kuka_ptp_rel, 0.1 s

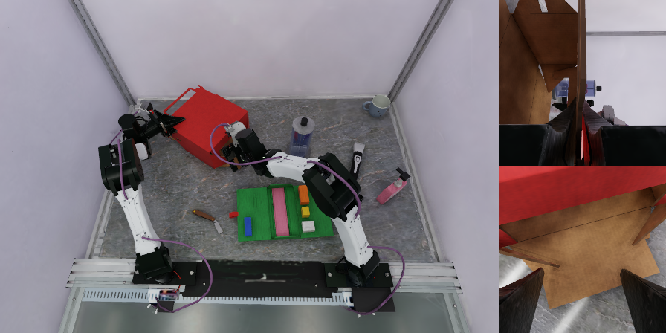R joints 43 125 84 5 8 2, 425 75 50, 66 46 -59, 60 -80 5, 85. L joints 18 137 81 56 67 -89, 538 299 125, 66 -75 -1, -1 -2 100, 2. Camera -153 -5 970, 50 4 -87, 2 -100 -4

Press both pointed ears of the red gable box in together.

R: PTP_REL {A1 -0.03, A2 0.60, A3 0.74, A4 -0.19, A5 0.62, A6 0.37}
R: GRIP(86.0)
L: PTP_REL {A1 0.01, A2 0.13, A3 0.27, A4 -0.19, A5 -0.04, A6 0.21}
L: GRIP(0.0)
